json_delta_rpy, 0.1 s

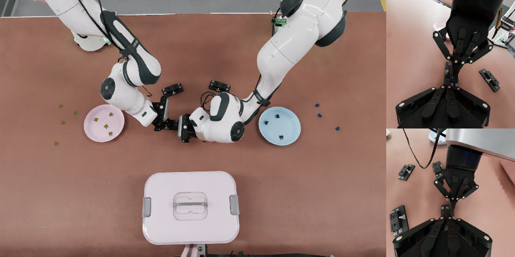R 478 -103 54, -3 47 -88, 99 -10 -9, 3. L 494 -74 27, -30 -67 -68, -94 9 32, 0. Camera 869 28 1034, -35 -3 -94, -1 100 -2

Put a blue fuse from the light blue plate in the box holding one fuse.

{"right": {"position": {"x": -0.1, "y": -0.1, "z": -0.7}, "grip": 0.00}, "left": {"position": {"x": 0.0, "y": 0.0, "z": -2.1}}}
